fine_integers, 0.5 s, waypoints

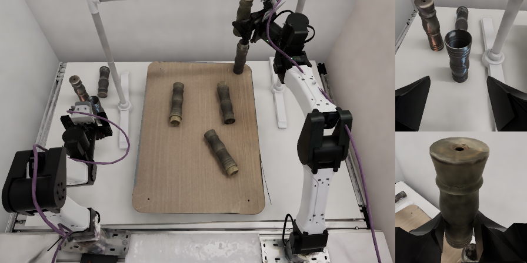R 614 -104 349, 70 71 10, 71 -70 2, 36. L 370 366 119, 97 17 -15, 17 -99 0, 78. Camera -141 -3 961, 50 1 -87, 5 -100 1
61394,-10411,34884,-16498,-7101,-18397,3601,37041,36593,11948,-22979,-1940,-19675,7793

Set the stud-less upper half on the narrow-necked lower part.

63369,-11644,31454,-17007,-7057,-17769,0,37039,36581,11959,-22976,-1935,-19680,7747
